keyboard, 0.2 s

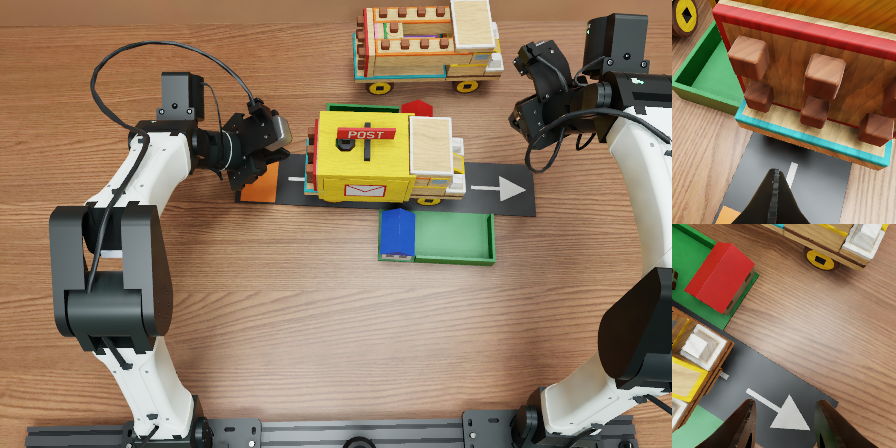R 279 721 428, -23 87 44, 88 0 47, 31. L -82 812 410, 75 61 25, 28 4 -96, 0. Camera 908, 1 94 34, 100 -1 0

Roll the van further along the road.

L> d1 f8 q1
